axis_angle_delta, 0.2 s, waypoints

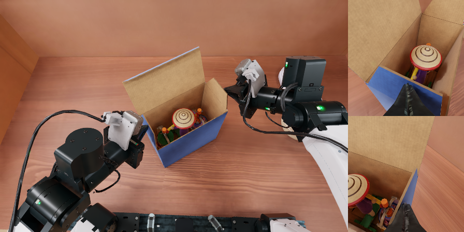R 355 -116 296, 53 69 -50, 80 -59 3, 0. L 235 110 297, 75 -48 -45, -54 -84 1, 0. Camera 49 6 752, 44 5 -90, 3 -100 -4

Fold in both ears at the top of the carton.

right position: -2.6 3.4 -2.0; rotation: 0.16 0.97 0.16 1.9
left position: 2.1 -2.4 -2.5; rotation: 0.32 0.01 0.95 2.4
